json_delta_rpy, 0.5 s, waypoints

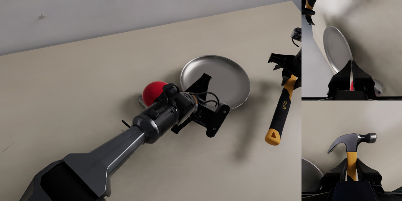R 361 -498 65, 6 -6 -100, -66 -75 0, 24. L 363 -223 60, 40 -47 -78, -48 62 -62, 3. Camera 14 -4 710, 51 -13 -85, -25 -97 0

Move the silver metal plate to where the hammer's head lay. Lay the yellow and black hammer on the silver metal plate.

{"right": {"grip": 0.00}, "left": {"position": {"x": 4.8, "y": -2.8, "z": -30.3}, "rotation": {"roll": -2.1, "pitch": -0.6, "yaw": 0.4}, "grip": 0.00}}
